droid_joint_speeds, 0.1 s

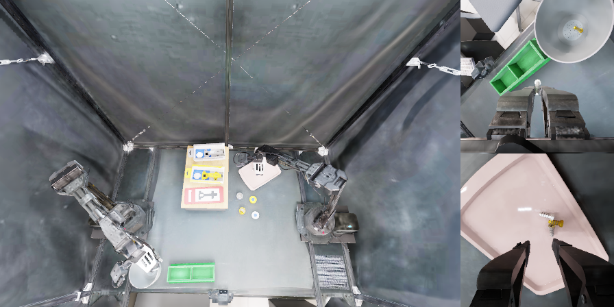R joints -44 17 12 -1 59 -41, 287 -178 49, 1 0 -100, 100 -5 1, 23. L joints -41 -31 41 2 60 86, -175 268 190, -22 -27 -94, 59 72 -35, 5. Camera -164 1 1135, 44 -2 -90, 1 -100 3

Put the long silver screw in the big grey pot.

[-0.05, 0.08, -0.07, 0.03, 0.06, -0.04, 0.61, -0.47, 0.25, -0.16, -0.08, 0.36, 0.07, 1.00]
